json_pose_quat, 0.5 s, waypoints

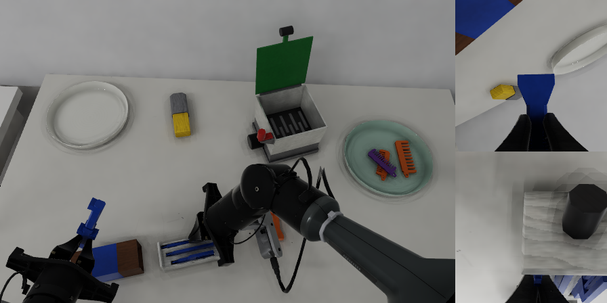R 282 103 39, -17 56 -81, -96 -29 0, 4. L 230 264 142, 82 7 -57, 20 90 39, 12. Camera 89 31 688, 50 4 -86, 7 -100 0
{"right": {"position": [0.282, 0.103, 0.039], "rotation": [0.184, -0.763, 0.567, 0.249], "gripper": 0.004}, "left": {"position": [0.230, 0.264, 0.142], "rotation": [0.444, 0.181, 0.868, 0.132], "gripper": 0.012}}

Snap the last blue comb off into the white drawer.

{"right": {"position": [0.282, 0.102, 0.039], "gripper": 0.019}, "left": {"rotation": [0.443, 0.180, 0.868, 0.131], "gripper": 0.000}}
